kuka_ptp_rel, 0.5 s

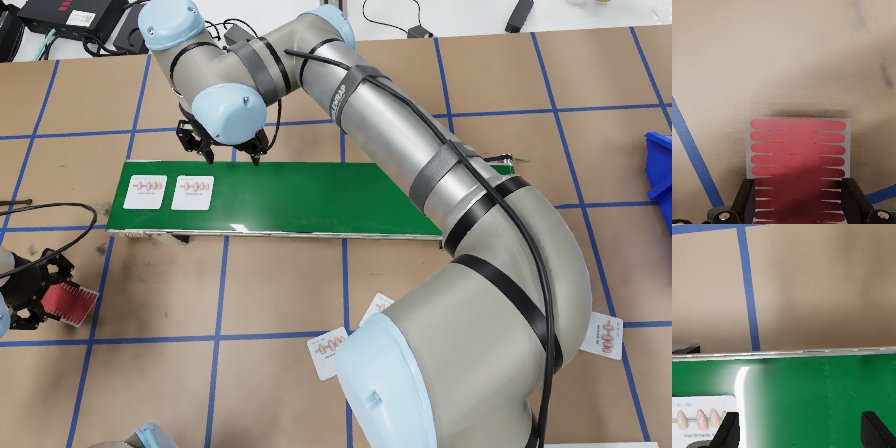R joints 124 -39 45 -97 -91 40, 613 194 130, 0 0 -100, -10 -100 0, 83. L joints -50 -95 -134 -42 90 -29, 383 524 39, 0 0 -100, 93 -36 0, 59. Camera 173 -22 811, 41 4 -91, -2 -100 -5

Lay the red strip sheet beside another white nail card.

R: GRIP(82.7)
L: PTP_REL {A1 -10.88, A2 1.36, A3 -1.56, A4 0.39, A5 0.30, A6 12.54}
L: GRIP(49.0)
